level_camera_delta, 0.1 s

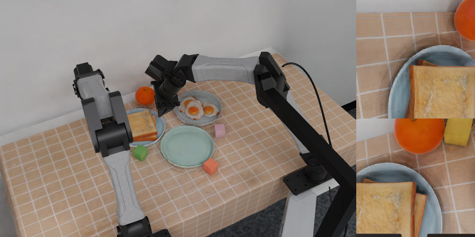R -61 965 955, -35 86 37, 92 24 30, 0. L -202 965 914, 22 87 44, 88 -37 30, 0. Camera 1056, 0 72 70, 100 0 0

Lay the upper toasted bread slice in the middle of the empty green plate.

R498501505500500501500 L498502504500500501501
